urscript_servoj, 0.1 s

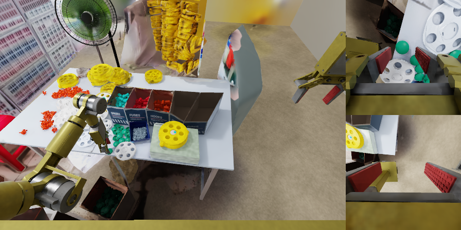R joints -19 69 -121 100 75 -142 -115, 425 -425 477, -1 1 -100, -4 -100 -1, 83. L joints -118 -100 105 -70 1 100 -119, 515 347 43, 0 0 -100, 98 20 0, 51. Torso joints 268. Base. Camera 60 0 831, 66 0 -75, 0 -100 1
servoj([-0.3274, 1.1977, -2.1140, 1.7442, 1.3168, -2.4768, -2.0132]) # right
rq_move(0) # right
servoj([-2.0643, -1.7509, 1.8343, -1.2244, 0.0251, 1.7490, -2.0822]) # left
rq_move(97) # left
set_torso([0.268])
set_base([0.000, 0.000, 0.0000])

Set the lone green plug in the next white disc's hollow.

servoj([-2.0584, -1.7509, 1.8350, -1.2164, 0.0251, 1.7326, -2.0822]) # left
rq_move(93) # left
set_base([0.000, 0.000, 0.0002])
